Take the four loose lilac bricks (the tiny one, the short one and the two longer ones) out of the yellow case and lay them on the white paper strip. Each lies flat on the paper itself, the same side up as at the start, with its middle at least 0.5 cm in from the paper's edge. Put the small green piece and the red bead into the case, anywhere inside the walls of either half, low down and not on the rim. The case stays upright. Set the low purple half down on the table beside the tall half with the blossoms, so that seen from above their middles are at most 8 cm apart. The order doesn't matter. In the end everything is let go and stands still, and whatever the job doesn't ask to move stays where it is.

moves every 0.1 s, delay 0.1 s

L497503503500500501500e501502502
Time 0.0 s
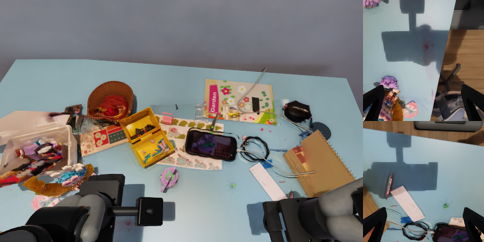C560 R555614256499600499400499495089e618542203 L466613259500600502502502400089e413526204

L491512512501502504500e503507509
L481525521500503509500e507514517
L477535526500506513500e511521524
L476538530500508517500e515525528
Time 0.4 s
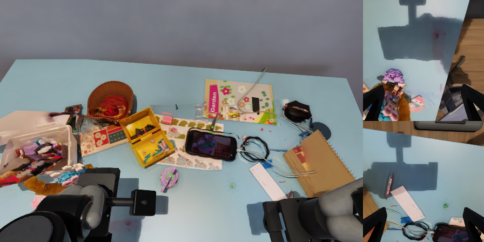C560 R555614256499600499400499495089e618542203 L459620265489599503500503400089e415529207

L476538530500509519500e518526529
L479534529500510518500e520524527
L483527525500510517500e519520523
L488519520500508514500e517516518
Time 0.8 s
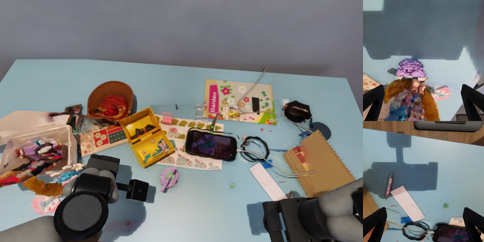C560 R555614256499600499400499495089e618542203 L447634278463593507487502401089e421538217

L496511513500505509500e511511511
L500505505499502503500e505505505
L501502500
hold
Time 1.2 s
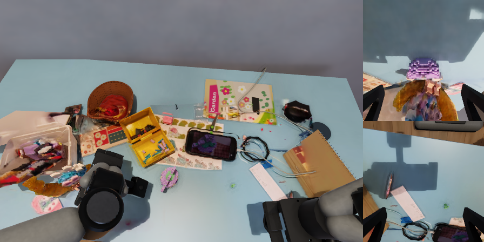C560 R555614256499600499400499495089e618542203 L445637282454588510481501402089e425542222

hold
hold
L496506499500501500475
L494510499500503500475
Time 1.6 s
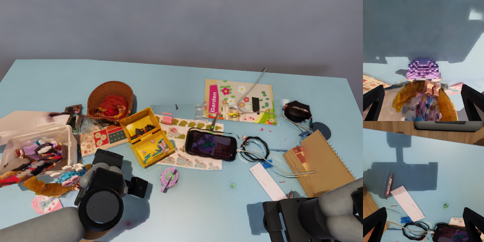C560 R555614256499600499400499495089e618542203 L444638282454588510480500402083e425543222

L493514499500502500487
L493513500
L493513502
L495512504
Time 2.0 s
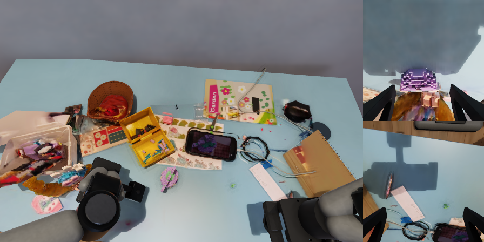C560 R555614256499600499400499495089e618542203 L442643281454588509478499402062e425545221

L495510504
L498508503
L500504504
L500502504
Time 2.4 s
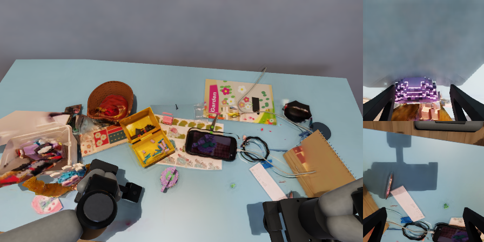C560 R555614256499600499400499495089e618542203 L439647281454588509479499402062e425547221

L501501504
L501501503
L501501503501501500473
L501501503501501500473
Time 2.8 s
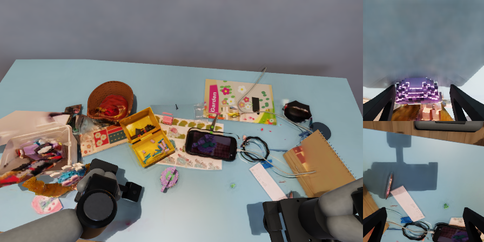C560 R555614256499600499400499495089e618542203 L439647282454588510479499402057e425547221

L501501501500501500485
L501501501500500500494
L501501501500500500494
L501501501500500500494
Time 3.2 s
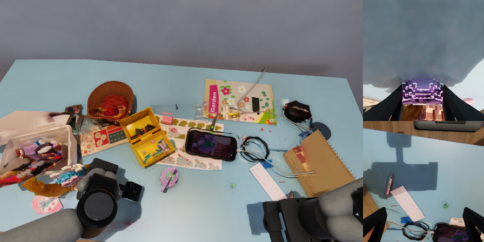C560 R555614256499600499400499495089e618542203 L439647282453588510479500402042e425547221

L502500499500500500504
L504500499
L507499498
L510499497
L512498496
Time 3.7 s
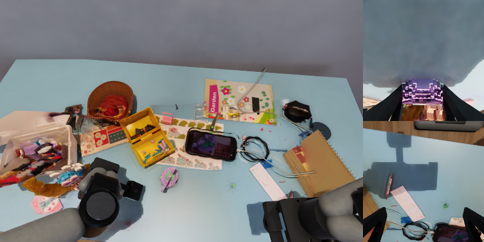C560 R555614256499600499400499495089e618542203 L440647282453588510479500402042e425548222

L513496497
L514493495
L515490493
L510485489500509500500
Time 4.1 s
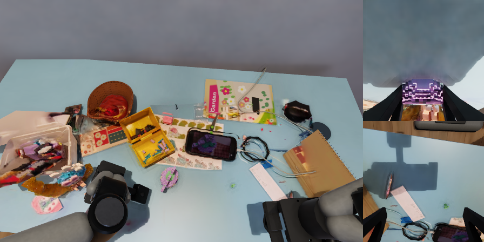C560 R555614256499600499400499495089e618542203 L445646280454588509479499402042e426547222

L504482484501516500500
L498482480501519500500
L494481480501518501500
L496486491502510501500
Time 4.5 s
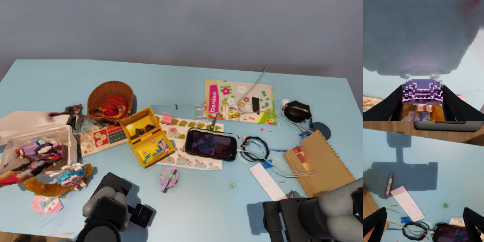C560 R555614256499600499400499495089e618542203 L450641272458589519457499410042e422541218

L498492501502502501500
L497495505
L498496504
L498496503
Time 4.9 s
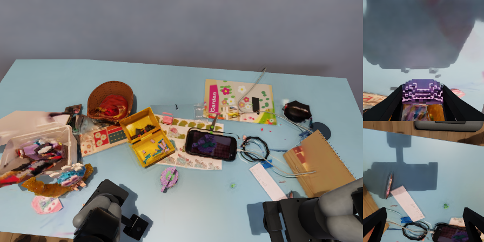C560 R555614256499600499400499495089e618542203 L449640270459589521452499412042e420537215

L498496503
L498497503
hold
hold
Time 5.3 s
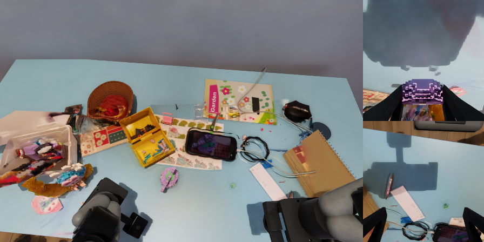C560 R555614256499600499400499495089e618542203 L448639271459588522452500412042e421536215

hold
L508499502501507500500e501498501
L531498504503524500500e505493504
L561499499503545499500e510488508
L579499486502558499500e513484511
L575499470500559499500e514481511
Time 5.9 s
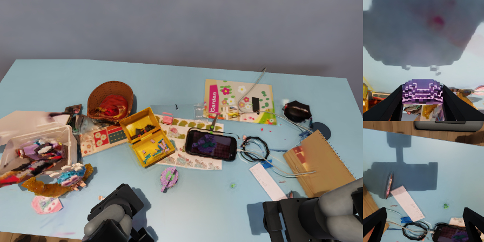C560 R555614256499600499400499495089e618542203 L463639270472587541419501441042e423533217

L555502461497550501500e513483509
L531502471497532501500e509488506
L514499488499513500500e504495503
L505499497500503500500
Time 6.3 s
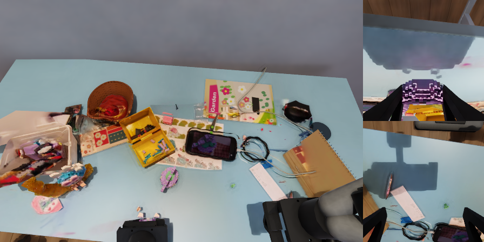C560 R555614256499600499400499495089e618542203 L481640259498588547400499496042e427528220

L504500497
L504501496
L503501496
L503501496
L502501497
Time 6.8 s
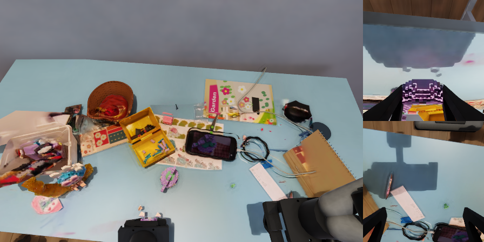C560 R555614256499600499400499495089e618542203 L482639259498588548400500497042e427527220

L501501497
hold
hold
L506506511
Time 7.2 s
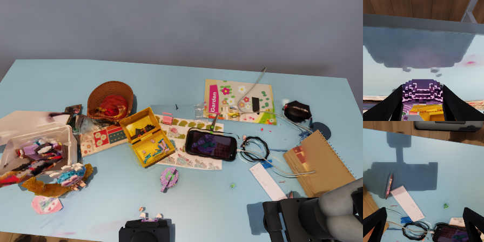C560 R555614256499600499400499495089e618542203 L483639258499588547400500498042e427528221

L511510521
L512510524
L510508518
L508508512
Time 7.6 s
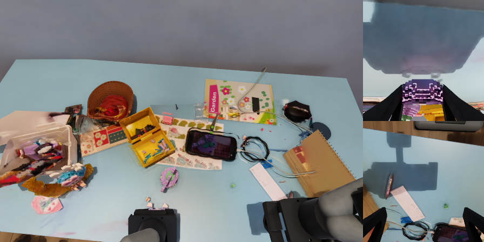C560 R555614256499600499400499495089e618542203 L486642265499588547400499499042e430531224

L507505513e502510504
L505504511e501509502
L502505509
L500503506
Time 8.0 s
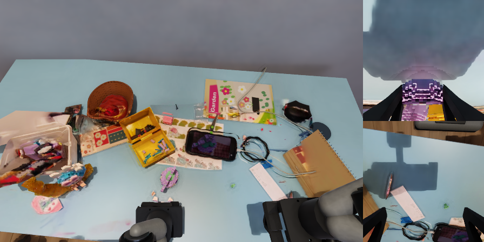C560 R555614256499600499400499495089e618542203 L489645269499588547400500499042e432535226

L502502506
L501503506
L501504507
L502504507
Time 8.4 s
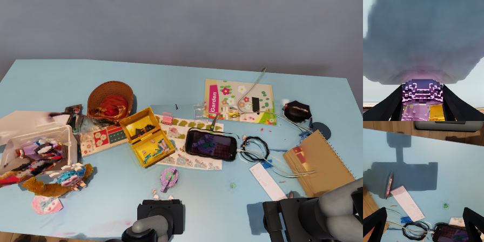C560 R555614256499600499400499495089e618542203 L489646270499588547400499499042e432536227

L502502506
L501502503
L500502503
L500501503500499499517
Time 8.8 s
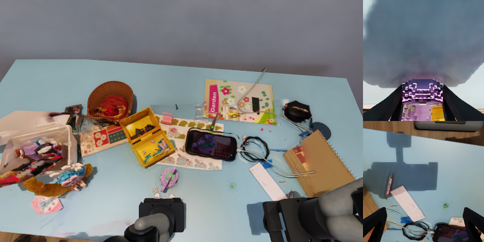C560 R555614256499600499400499495089e618542203 L490647271499588547400499499042e433537227

L500501503500499499517
L500501503500499499512
L500500500500500500500
L500500500
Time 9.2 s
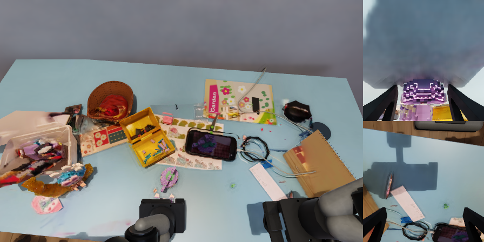C560 R555614256499600499400499495089e618542203 L490647271499588547400499499057e433537227

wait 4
L499498499
L499495498
L500488493
L500481493
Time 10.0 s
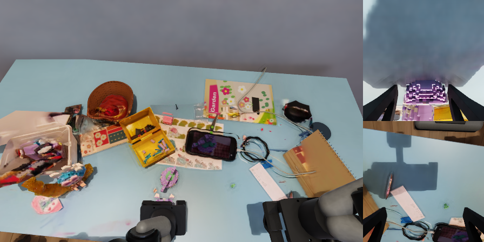C560 R555614256499600499400499495089e618542203 L491646269499589546400499500057e433536227

L490480493500498499500
L482482493499496500500
L475484491497493500500
L475483491496491499500
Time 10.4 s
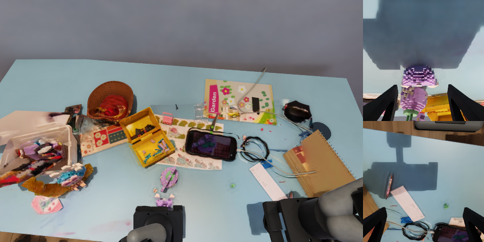C560 R555614256499600499400499495089e618542203 L488639265498589545400500497057e429530223

L470483490495489499500
L467484489495489499500
L478489493497493499500
L478490493498494499500
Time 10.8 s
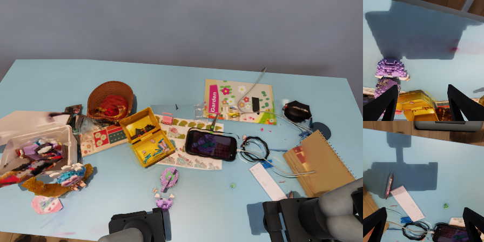C560 R555614256499600499400499495089e618542203 L477633261493592539401499483057e424522215

L475489490497494498500
L474488491497494498500
L475490495499495499500
L483492495
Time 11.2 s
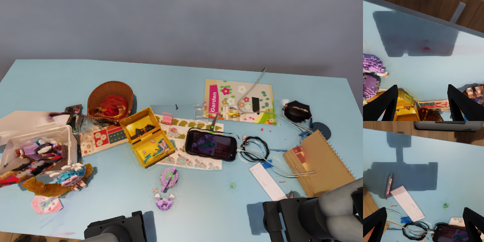C560 R555614256499600499400499495089e618542203 L468629257491593535403499476057e420517207

L486494494
L489494497500499499500
L491494499
L493495499
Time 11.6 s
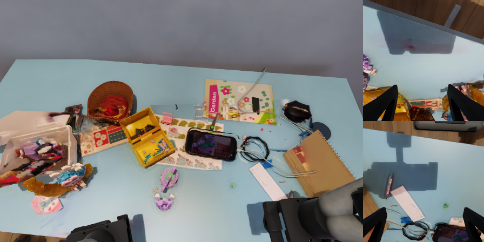C560 R555614256499600499400499495089e618542203 L462627255491594534403499474057e419514202

L494496498500499499500e495500489
L495496499e495501490
L495497500
L495498499
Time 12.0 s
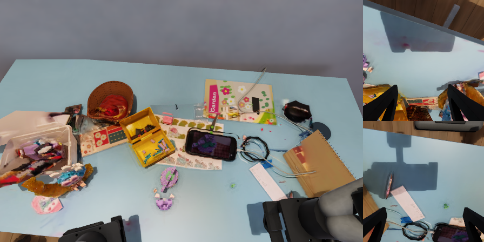C560 R555614256499600499400499495089e618542203 L459626254491594533404500474057e418513198

L496497500
L498498500
L500498502
L501498502
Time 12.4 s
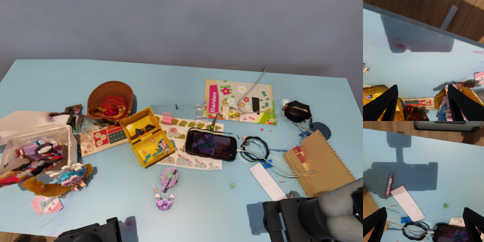C560 R555614256499600499400499495089e618542203 L458626253490594533404499473057e417513197

L501498502
L501498501
L501498501
L500498501
hold
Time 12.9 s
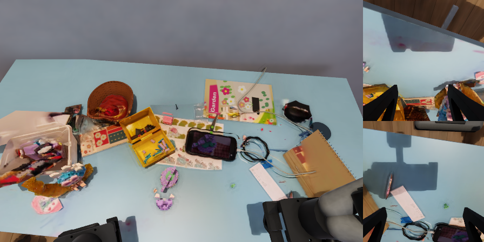C560 R555614256499600499400499495089e618542203 L458626254491594533404500473057e417513197

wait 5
R497503505499504500500
R495505509498508501500
R493507511498509501500
R495505509499507500500
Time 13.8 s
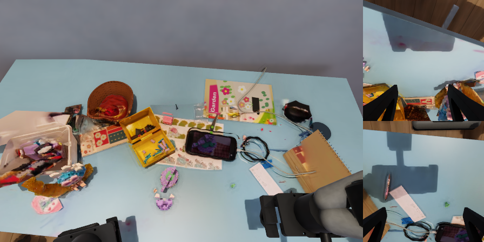C560 R554615258499600498400499502089e618544204 L458625254491594533404500473057e417513197

R494506508498509501460e496500507
R495507509497512501460e496499508
R495505512498512501460
R494505513499512501470
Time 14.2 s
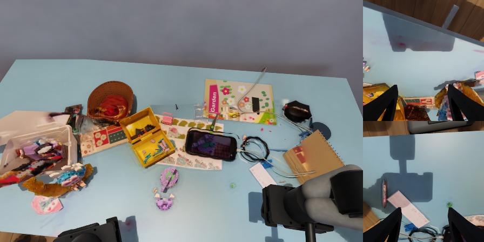C560 R552618261497600495401498516046e616546206 L458625254491594533404500473057e417513197

R494508511498512501486
R495509509497512501500
R495510508497512501500e495502507
R495510509497512501500e495501508
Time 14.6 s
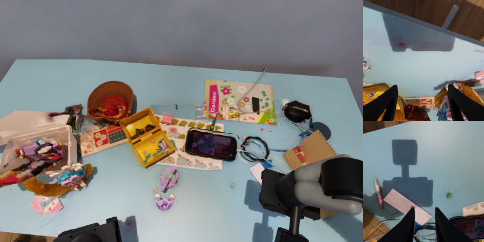C560 R550620266495600494405497531023e615549208 L458625254491594533404500473057e417513197

R494506511498511501500
R494504514499512502500
R494507511498513502500
R495509510498513501500
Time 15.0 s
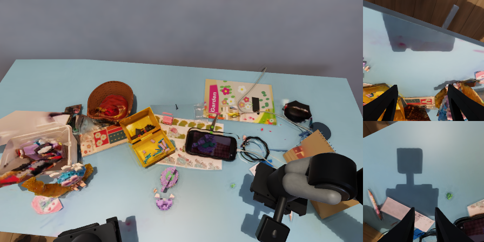C560 R547624269492599491412497548023e613551211 L458625254491594533404500473057e417513197

R494509509497512501500
R494509509497512501500e494505508
R495509509497512501500e494503508
R494507510498511501500
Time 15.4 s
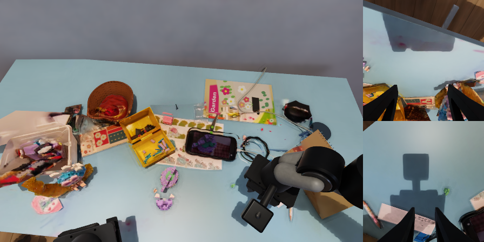C560 R546628273489599489423499563023e611555213 L458625254491594533404500473057e417513197

R493506511498511502500
R493507508498511502500
R495506506499508501500
R495506505499505501500
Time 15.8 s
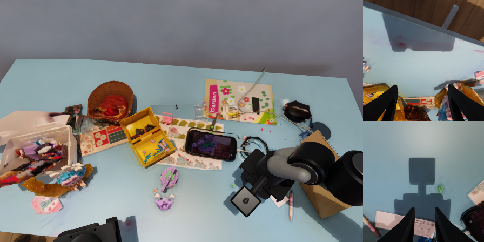C560 R544630277486598488433500574023e608557215 L458625254491594533404500473057e417513197

R496507506499504501500
R497507506499503501500e495500506
R497506505e496498506
R497504506500502500500
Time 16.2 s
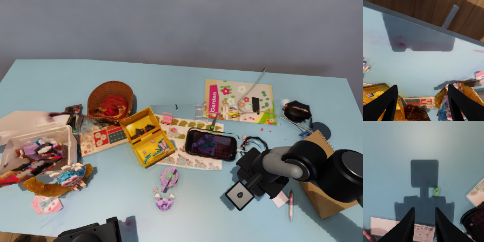C560 R542633278485598487436500577023e607559216 L458625254491594533404500473057e417513197

R495502507501503501500
R496504505
R498504504500502500500
R499504504500502500500
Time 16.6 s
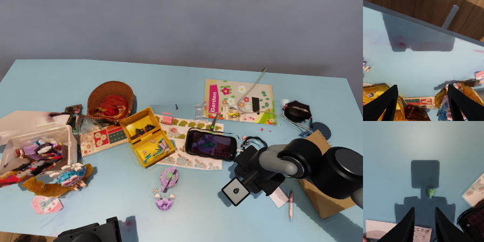C560 R541633280484598488438500579023e605560217 L458625254491594533404500473057e417513197

R498504504500502500500
R499503503
R499504502e498497504
R499505502e497497504
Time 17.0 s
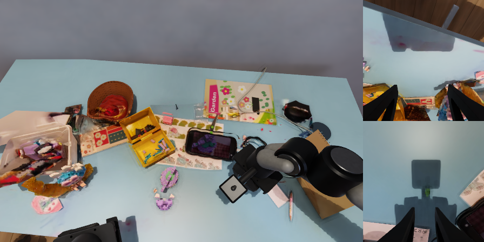C560 R540635281484598488439500579023e605561218 L458625254491594533404500473057e417513197

R499503502
R498502503
R498503502
R499505501
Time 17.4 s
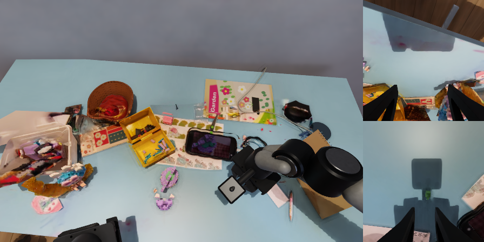C560 R540636281484598487439500580023e604560219 L458625254491594533404500473057e417513197

R499505501
R499505501
R499504500
R499502500
